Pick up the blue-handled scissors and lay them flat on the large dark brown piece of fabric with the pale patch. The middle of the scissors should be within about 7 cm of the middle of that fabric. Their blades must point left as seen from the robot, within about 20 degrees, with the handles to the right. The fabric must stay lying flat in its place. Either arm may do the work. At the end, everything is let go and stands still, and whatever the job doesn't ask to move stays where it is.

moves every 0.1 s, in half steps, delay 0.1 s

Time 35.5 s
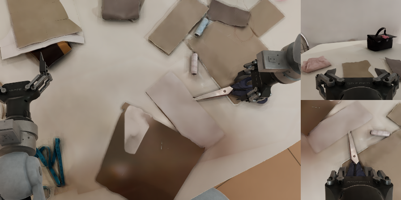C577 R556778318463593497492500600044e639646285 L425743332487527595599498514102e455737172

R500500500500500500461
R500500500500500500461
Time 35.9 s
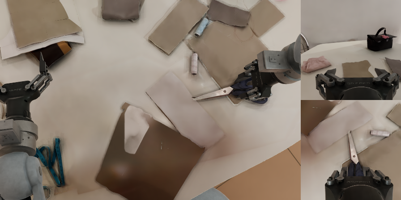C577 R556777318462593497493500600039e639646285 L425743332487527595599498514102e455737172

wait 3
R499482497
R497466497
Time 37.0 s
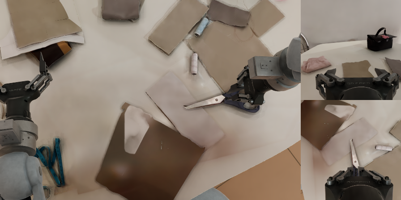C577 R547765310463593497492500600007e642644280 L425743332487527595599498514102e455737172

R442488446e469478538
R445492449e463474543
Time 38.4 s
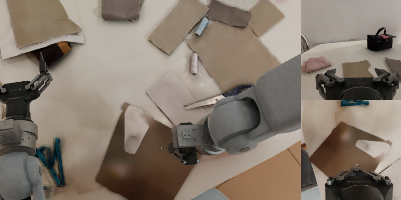C577 R510766276462593496488500599000e602641312 L425743332487527595599498514102e455737172

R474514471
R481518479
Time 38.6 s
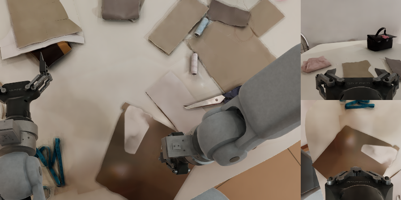C577 R506767272463593495487500599000e593641316 L425743332487527595599498514102e455737172

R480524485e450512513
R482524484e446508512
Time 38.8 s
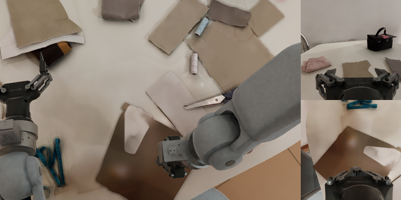C577 R504769270462593495487500599000e588643317 L425743332487527595599498514102e455737172

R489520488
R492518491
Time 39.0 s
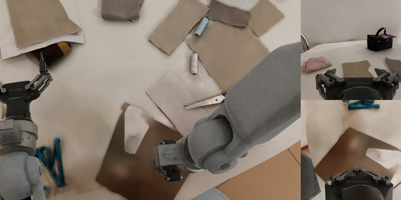C577 R502771268462593495487500599000e583644318 L425743332487527595599498514102e455737172

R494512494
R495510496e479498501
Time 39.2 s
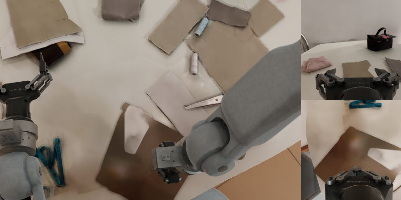C577 R502773268463593495487500599000e581646319 L425743332487527595599498514102e455737172

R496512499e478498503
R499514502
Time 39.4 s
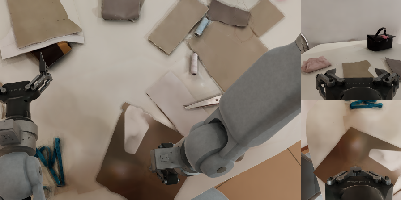C577 R501774267462592495487500599000e580646319 L425743332487527595599498514102e455737172

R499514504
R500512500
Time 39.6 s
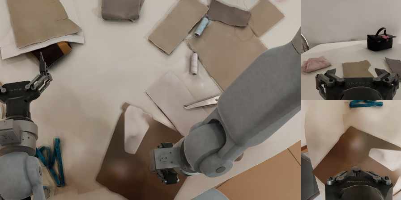C577 R501775267462593495487500599000e578646319 L425743332487527595599498514102e455737172

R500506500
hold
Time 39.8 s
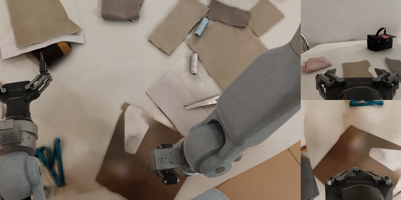C577 R501776267463593495487500599000e578647319 L425743332487527595599498514102e455737172

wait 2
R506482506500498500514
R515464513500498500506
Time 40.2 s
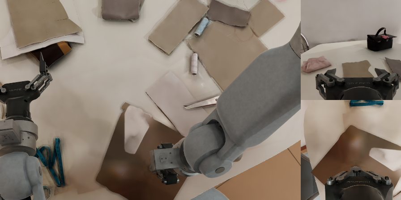C577 R501776267463593495487500599001e578646319 L425743332487527595599498514102e455737172

R530456531502500501511
R543460541502502501508
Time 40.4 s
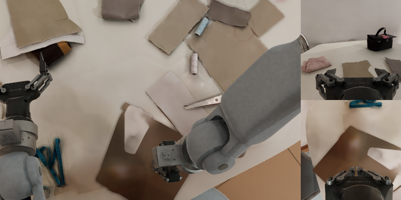C577 R503772269462593494486500599006e582642318 L425743332487527595599498514102e455737172

R542470541500502500507
R543476543500502500516
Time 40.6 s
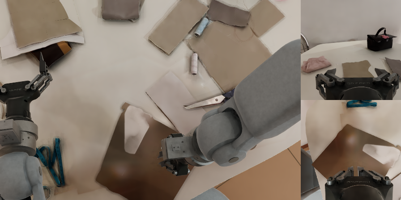C577 R507769272462592495486500599012e588637316 L425743332487527595599498514102e455737172

R550478548503502499514
R551480550503502499509
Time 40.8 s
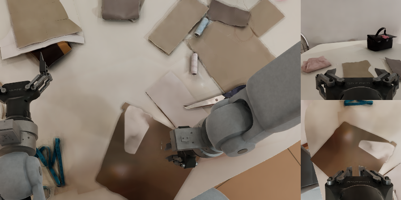C577 R510767275462592494486501599017e593633314 L425743332487527595599498514102e455737172

R551484550500502500516
R554486555500502500514
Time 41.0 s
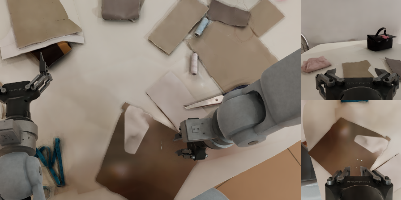C577 R515765280463593495486500599026e599629311 L425743332487527595599498514102e455737172

R553488557502504501510
R551490556502504501516
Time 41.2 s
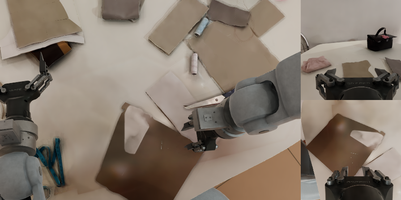C577 R522764286463593494486501599038e606625306 L425743332487527595599498514102e455737172

R554492555502502501514
R552494555503502499510
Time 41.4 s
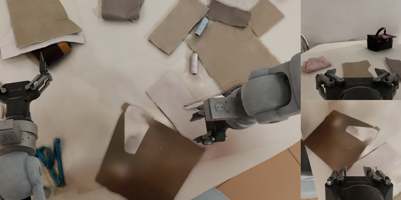C577 R527763290462592494487501599047e611622302 L425743332487527595599498514102e455737172

R554496555501504498509
R554498555500502500507
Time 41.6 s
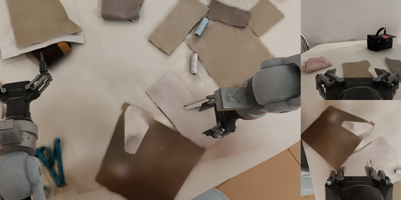C577 R533762295463593494487501599054e614620299 L425743332487527595599498514102e455737172

R553500557
R550504552e533504475
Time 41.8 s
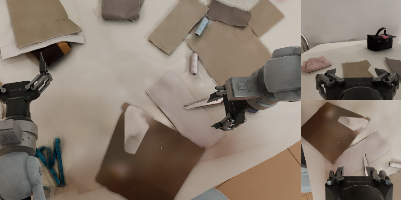C577 R538762300463593494487501599059e617619296 L425743332487527595599498514102e455737172

R543506548e530508480
R536506539
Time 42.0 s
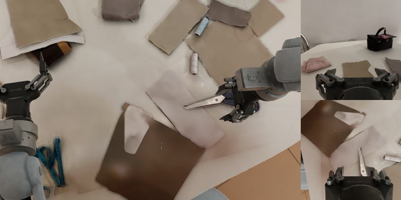C577 R543763305463593494487501599059e620619294 L425743332487527595599498514102e455737172

R529504533
R522504524
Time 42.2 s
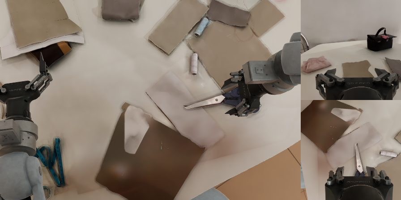C577 R545764307463593495487501599059e622620293 L425743332487527595599498514102e455737172

R515508518
R511510512
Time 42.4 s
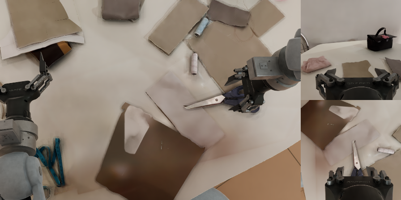C577 R548764310463593495487500599059e622620293 L425743332487527595599498514102e455737172

R512512508
R510510507500502500500
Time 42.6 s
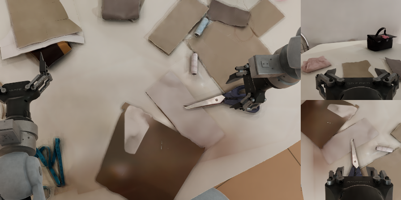C577 R549765312463593495487500599059e622621293 L425743332487527595599498514102e455737172

R510510507
R508510507
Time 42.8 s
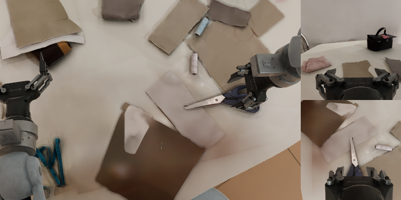C577 R550766312463593495488500599059e622621293 L425743332487527595599498514102e455737172

R508510507
R506506502
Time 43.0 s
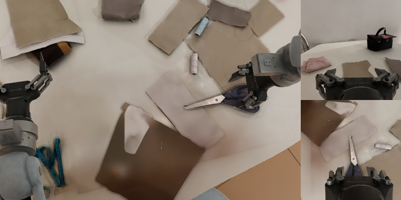C577 R550767313463593496488500599059e622622294 L425743332487527595599498514102e455737172

hold
hold
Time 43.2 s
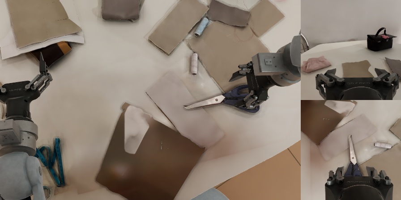C577 R551767313463593496488500599059e622622294 L425743332487527595599498514102e455737172

hold
R499506497
R497510495500502500500
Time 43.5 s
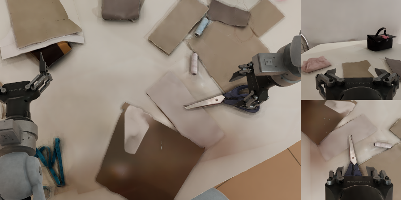C577 R551768313463593496488500599059e623622294 L425743332487527595599498514102e455737172

R497508497
R497510497500504500500
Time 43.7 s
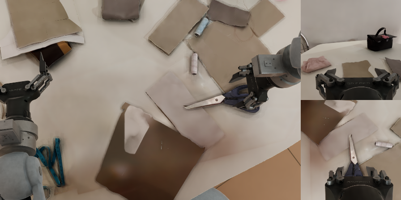C577 R551769313463593496489500599059e622623294 L425743332487527595599498514102e455737172

R497512497
R497510495
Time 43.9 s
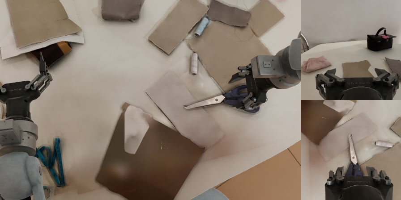C577 R551770313463593497490500599059e622624295 L425743332487527595599498514102e455737172

R499510497
R498512499500504500500
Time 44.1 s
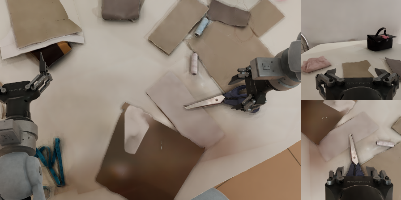C577 R551771312463593496490500600059e622625295 L425743332487527595599498514102e455737172

R497510501
R497510501
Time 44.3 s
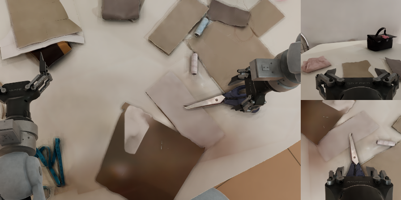C577 R551772312463593497492500600059e622625296 L425743332487527595599498514102e455737172

R499512502
R499510502
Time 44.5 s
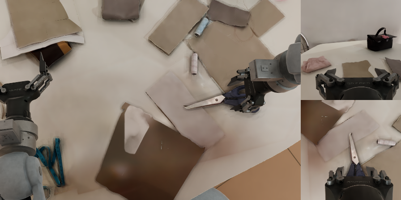C577 R551773312463593497492500600059e622626296 L425743332487527595599498514102e455737172

R499510502
R497512503
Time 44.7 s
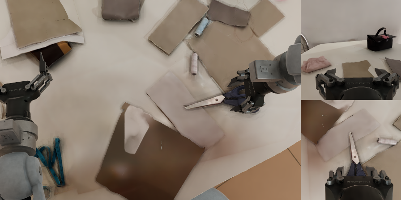C577 R551774312463593497492500600059e622627297 L425743332487527595599498514102e455737172

R499510502
R499510502
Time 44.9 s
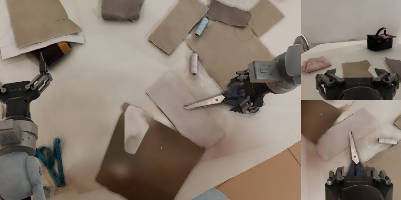C577 R551776312463593497492500600059e621628297 L425743332487527595599498514102e455737172

R499512504
R497510501
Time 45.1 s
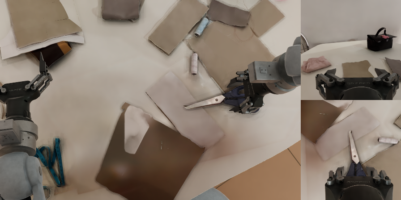C577 R551777312463593497492500600059e621629298 L425743332487527595599498514102e455737172

R497506501
R497504501
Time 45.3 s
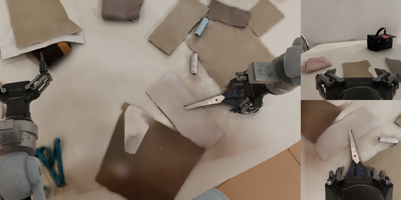C577 R551778312463593497492500600059e621629299 L425743332487527595599498514102e455737172

R499506502
R499506502
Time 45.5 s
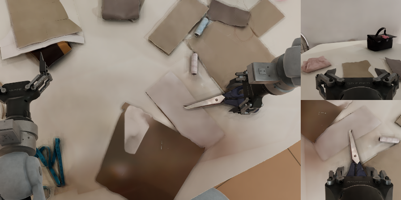C577 R551778312463593497492500600059e621630299 L425743332487527595599498514102e455737172

R500500500
R500500500
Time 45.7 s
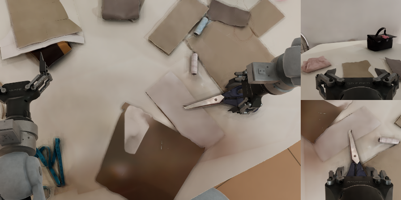C577 R550778312462592497492500600059e620630299 L425743332487527595599498514102e455737172

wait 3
R500498500
R500498500500500500460
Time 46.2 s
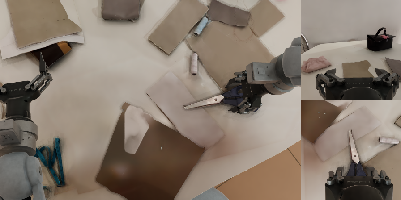C577 R550778312462593497492500600059e620630299 L425743332487527595599498514102e455737172

R500498500500500500460
R501500498500500500460
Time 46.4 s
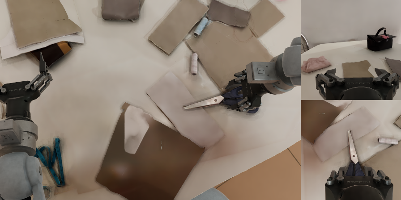C577 R550778313462593498492499600044e620630299 L425743332487527595599498514102e455737172

R503502497500500500461
R501502496500500500461
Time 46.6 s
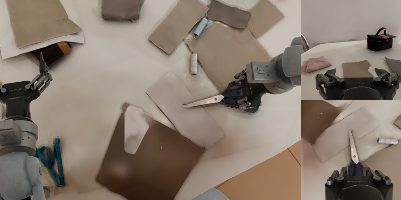C577 R550778313462593498492499600039e620630299 L425743332487527595599498514102e455737172

R501500496498500499461
R503500497
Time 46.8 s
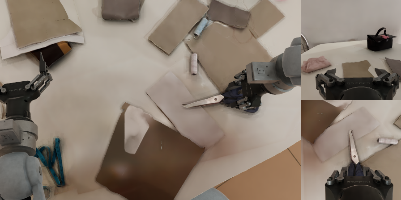C577 R550778313462593498492499600039e620630299 L425743332487527595599498514102e455737172

hold
hold
